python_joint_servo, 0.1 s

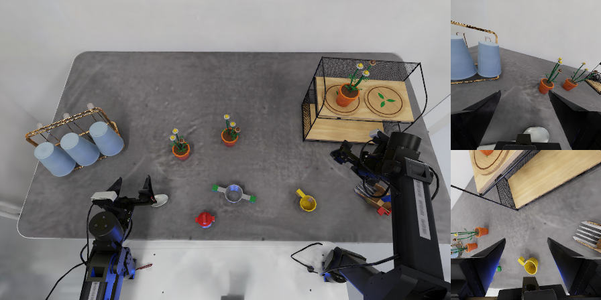R joints -21 71 56 -49 -25 13, 293 -336 146, 48 26 -84, -35 -82 -46, 81. L joints -3 2 1 -12 2 -16, 238 285 116, 96 -7 -26, 0 -96 27, 94. Camera -7 2 887, 41 1 -91, 1 -100 -1
right.servo_j([-0.363, 1.234, 0.985, -0.858, -0.443, 0.233])
right.gripper.move(0.081)
left.servo_j([-0.049, 0.038, 0.018, -0.203, 0.041, -0.276])
left.gripper.move(0.094)

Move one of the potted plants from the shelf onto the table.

right.servo_j([-0.374, 1.217, 1.009, -0.754, -0.465, 0.115])
right.gripper.move(0.082)
